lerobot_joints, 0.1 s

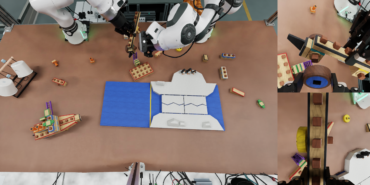R joints 24 -19 36 -141 47 144 -142, 228 -23 286, -4 49 -87, 19 86 48, 32. L joints -51 5 9 -118 -46 113 58, 304 36 282, -46 -48 -74, -83 -6 55, 51. Camera 826 30 936, -33 -2 -94, 0 100 -2
{"right_j1.pos": 24.4, "right_j2.pos": -18.6, "right_j3.pos": 35.9, "right_j4.pos": -141.0, "right_j5.pos": 47.2, "right_j6.pos": 143.7, "right_j7.pos": -142.4, "right_grip.pos": 36, "left_j1.pos": -51.5, "left_j2.pos": 5.3, "left_j3.pos": 8.9, "left_j4.pos": -118.0, "left_j5.pos": -46.3, "left_j6.pos": 113.1, "left_j7.pos": 58.3, "left_grip.pos": 57}

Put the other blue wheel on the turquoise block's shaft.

{"right_j1.pos": 24.4, "right_j2.pos": -18.6, "right_j3.pos": 35.9, "right_j4.pos": -141.0, "right_j5.pos": 47.2, "right_j6.pos": 143.7, "right_j7.pos": -142.4, "right_grip.pos": 0, "left_j1.pos": -51.8, "left_j2.pos": 8.9, "left_j3.pos": 8.5, "left_j4.pos": -114.1, "left_j5.pos": -46.8, "left_j6.pos": 112.4, "left_j7.pos": 56.3, "left_grip.pos": 13}
